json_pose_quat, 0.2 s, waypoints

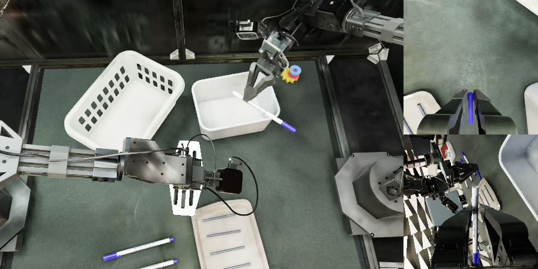R 189 -147 196, -63 63 -46, 32 -34 -89, 8. L 45 -3 75, 18 -4 -98, 98 -11 18, 6. Camera -154 -27 796, 40 -2 -92, -5 -100 1
{"right": {"position": [0.189, -0.147, 0.196], "rotation": [0.477, -0.792, -0.323, 0.200], "gripper": 0.008}, "left": {"position": [0.045, -0.003, 0.075], "rotation": [0.075, 0.744, 0.662, 0.055], "gripper": 0.006}}

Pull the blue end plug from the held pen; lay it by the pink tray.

{"right": {"position": [0.204, -0.156, 0.208], "rotation": [0.520, -0.792, -0.178, 0.266], "gripper": 0.000}, "left": {"position": [0.038, 0.000, 0.024], "rotation": [0.004, 0.732, 0.681, 0.007], "gripper": 0.000}}
